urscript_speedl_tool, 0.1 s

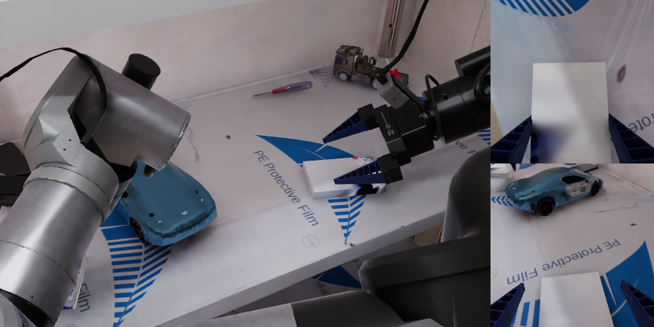R 143 501 631, -92 39 -4, -4 0 100, 103. L -266 501 393, -56 83 -3, -6 0 100, 80. Camera 553, 0 63 78, 100 0 0

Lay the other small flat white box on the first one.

speedl(in_tool([0.000, 0.000, 0.000, 0.00, 0.00, 0.00]), a=5) # right
rq_move(0) # right
speedl(in_tool([-0.018, -0.003, 0.011, 0.01, -0.02, 0.01]), a=5) # left
rq_move(86) # left
